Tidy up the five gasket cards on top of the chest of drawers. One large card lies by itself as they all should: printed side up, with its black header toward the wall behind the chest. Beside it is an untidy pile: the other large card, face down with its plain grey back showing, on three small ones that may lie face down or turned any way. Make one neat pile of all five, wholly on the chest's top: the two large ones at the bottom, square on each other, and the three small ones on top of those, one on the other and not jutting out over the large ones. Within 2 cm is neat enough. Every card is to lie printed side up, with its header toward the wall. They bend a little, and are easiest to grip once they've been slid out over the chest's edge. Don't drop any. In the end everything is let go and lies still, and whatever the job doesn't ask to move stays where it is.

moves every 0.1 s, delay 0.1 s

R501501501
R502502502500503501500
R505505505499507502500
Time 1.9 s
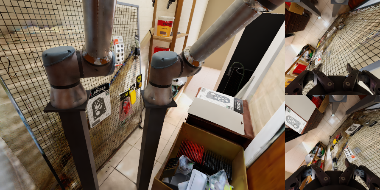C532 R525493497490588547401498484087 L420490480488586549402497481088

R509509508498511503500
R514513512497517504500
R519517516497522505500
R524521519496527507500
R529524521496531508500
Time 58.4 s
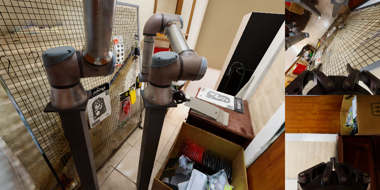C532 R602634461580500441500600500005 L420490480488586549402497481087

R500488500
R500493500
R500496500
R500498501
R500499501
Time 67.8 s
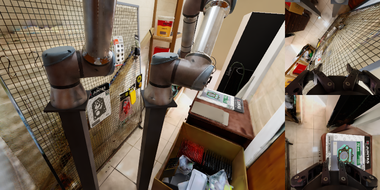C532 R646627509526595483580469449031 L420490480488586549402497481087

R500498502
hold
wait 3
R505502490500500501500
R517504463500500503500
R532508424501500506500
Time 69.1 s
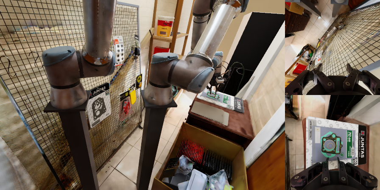C532 R658629476519597485583477449031 L420490480488586549402497481087

R513508355505498507500
R508507380504498505500
R499505374505498505500
R492504385505498504500
R490503403504498503500
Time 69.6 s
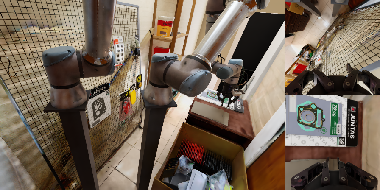C532 R661631443514599490585483450031 L420490480488586549402497481087

R491502431503498502500
R493501457
R495501477
R497500488
R498500494
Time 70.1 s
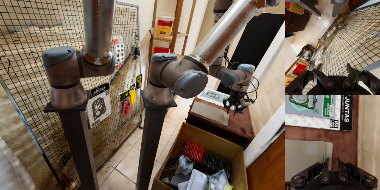C532 R659631423512599493586486451031 L420490480488586549402497481087

R499500497
hold
hold
hold
hold
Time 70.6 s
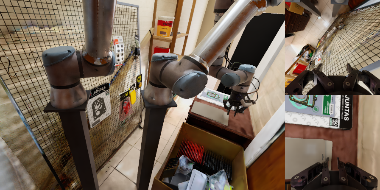C532 R659631422511599493586487451031 L420490480488586549402497481087

hold
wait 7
R499505500
R499509501
R498513502
R498515503500499500500
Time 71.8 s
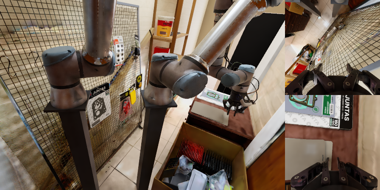C532 R659632422512599493586486451031 L420490480488586549402497481087

R499516502
R499516502
R499515501
R500513501
R499510501
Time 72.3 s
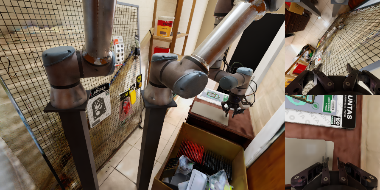C532 R658637423512599493586486451031 L420490480488586549402497481087

R499508501
R498505501
R497503502
R495502503
R492501503
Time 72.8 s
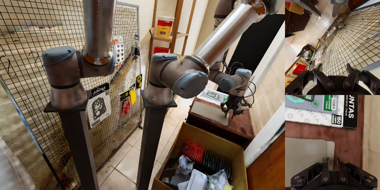C532 R658639424512599493586486452031 L420490480488586549402497481087

R490501504
R489501504
R489500505
R490500505
R488499506
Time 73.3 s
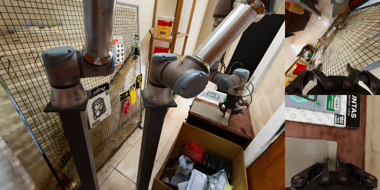C532 R656639425512599493587486452031 L420490480488586549402497481087

R486499507
R485499508
R484499508
R483500508
R483500509
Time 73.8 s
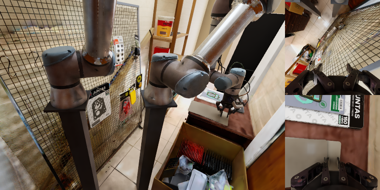C532 R652639427512599493587486452031 L420490480488586549402497481087

R482500509
R482499509
R485499507
R488499506
R493497503
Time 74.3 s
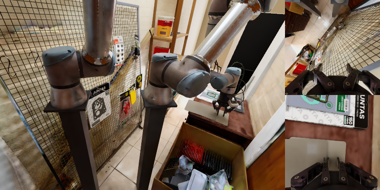C532 R646639430512599493587486452031 L420490480488586549402497481087

R496495502
R498489500
R499485500
R498483500
R497482501
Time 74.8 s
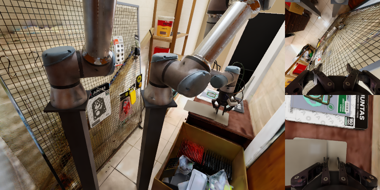C532 R646636430512599493586486452031 L420490480488586549402497481087

R495482502
R494482502
R494483502
R494483502
R495487502
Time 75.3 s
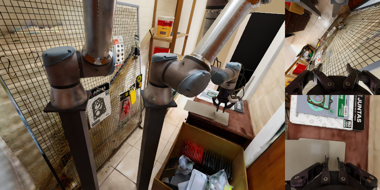C532 R645632431512599493586486452031 L420490480488586549402497481087

R496491501
R497495500
R498497500
R498499500
R499499500
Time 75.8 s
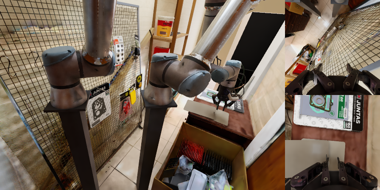C532 R644629431512599493586486452031 L420490480488586549402497481087

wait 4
R498501501
R493503506499500500500
R484506514496501500500
R474508522494502501500
R462511529491502500500
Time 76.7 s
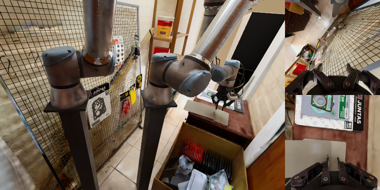C532 R642629433512599492586486452031 L420490480488586549402497481087

R451513534488503500500
R443514537485503498500
R436513538483503495500
R432511536482502492500
R431508533482501488500
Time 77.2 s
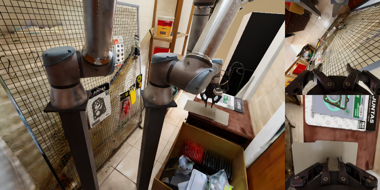C532 R628633443512597479585479451031 L420490480488586549402497481087

R431505530483500484500
R434501526484499480500
R438498523487497477500
R444494520489496475500
R450491518492494474500
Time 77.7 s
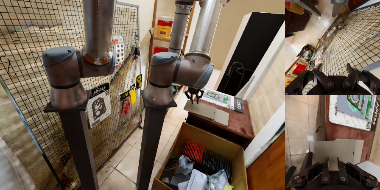C532 R607634453527589463579457457031 L420490480488586549402497481087

R456489516495493474500
R463487515498492475500
R469487514501492477500
R475487513502492479500
R480489511503493483500
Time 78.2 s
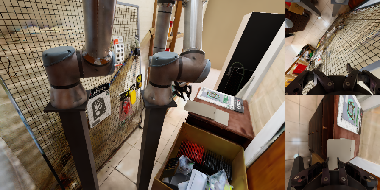C532 R595631458551576461568436464031 L420490480488586549402497481087

R486492508502494488500
R491495505502496492500
R495497503501498496500
R497498501
R499499501
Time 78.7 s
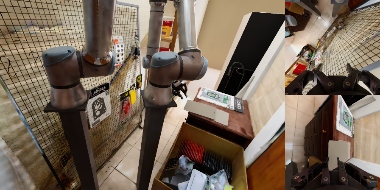C532 R590628461563570466562429466031 L420490480488586549402497481087

hold
hold
hold
hold
R501505500496500493500
R501510500493500486500
